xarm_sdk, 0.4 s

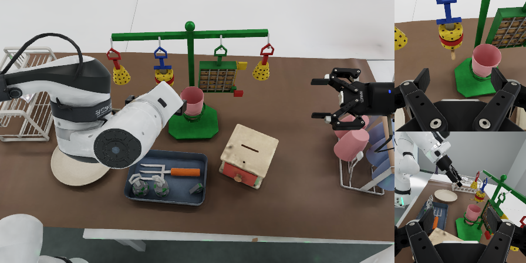R 382 -258 374, 13 98 -17, 97 -9 24, 84. L 440 114 287, 79 -5 -62, -7 -100 -2, 87. Camera -14 -2 856, 52 2 -85, 3 -100 0
right.set_servo_cartesian([381.6, -258.2, 373.8, 125.6, -73.0, 138.1])
right.set_gripper_position(814)
left.set_servo_cartesian([440.2, 113.9, 287.1, -178.5, -52.0, -5.4])
left.set_gripper_position(844)

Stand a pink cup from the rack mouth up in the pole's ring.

right.set_servo_cartesian([381.6, -258.2, 373.8, 125.6, -73.1, 138.0])
left.set_servo_cartesian([439.6, 112.4, 287.7, -179.4, -51.8, -5.2])
left.set_gripper_position(850)
